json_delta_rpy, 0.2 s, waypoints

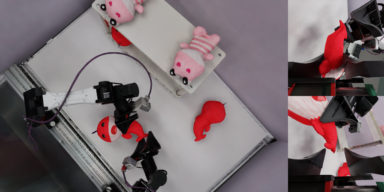R 318 -129 171, 33 93 -17, 61 -7 79, 68. L 280 -38 164, -21 -81 -54, -30 -47 83, 57. Camera 394 -41 1191, 4 5 -100, 75 -66 0

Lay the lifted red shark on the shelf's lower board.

{"right": {"position": {"x": -18.3, "y": -34.9, "z": 1.1}, "rotation": {"roll": -0.2, "pitch": 1.2, "yaw": 1.3}, "grip": 0.82}, "left": {"position": {"x": 10.6, "y": 3.6, "z": 3.0}, "rotation": {"roll": -1.1, "pitch": 0.3, "yaw": 1.9}, "grip": 0.21}}
